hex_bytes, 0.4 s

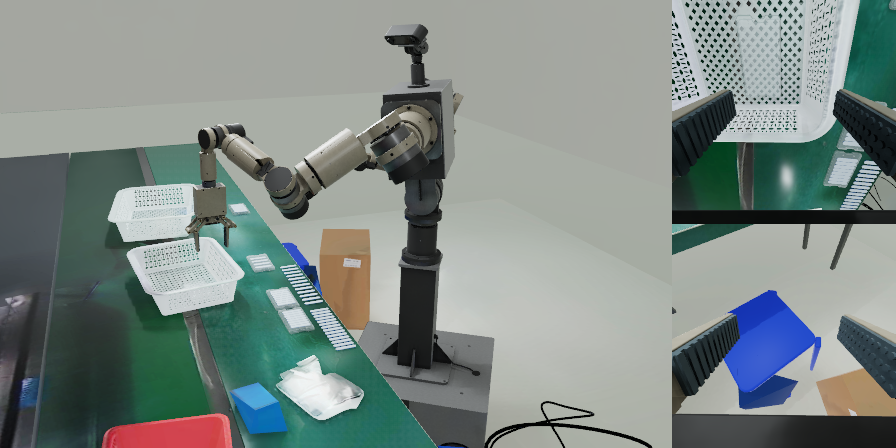R -133 819 2616, -72 65 22, 30 1 95, 76. L -347 683 1673, -2 100 0, 90 2 44, 74. Base. Head 50 48. Camera 832, 0 34 94, 100 0 0

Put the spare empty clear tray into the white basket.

done
